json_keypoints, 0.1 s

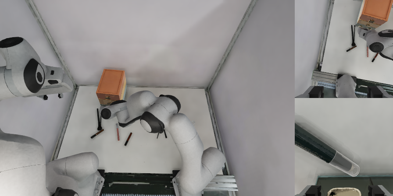R 496 191 37, 57 -5 -82, 10 100 1, 54. L 249 367 574, 0 0 -100, 18 -98 0, 51. Camera -165 -30 1181, 56 -2 -83, 0 -100 2
{"right": {"points": [427.0, 196.7, 135.3, 491.8, 153.7, 36.7, 499.2, 227.8, 37.3]}, "left": {"points": [249.3, 366.8, 693.5, 255.2, 331.8, 573.6, 242.8, 401.4, 573.5]}}

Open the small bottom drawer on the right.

{"right": {"points": [425.1, 196.7, 137.8, 489.8, 152.9, 39.1, 497.0, 228.5, 39.5]}, "left": {"points": [249.3, 366.8, 693.5, 255.3, 331.4, 573.5, 242.8, 401.8, 573.4]}}
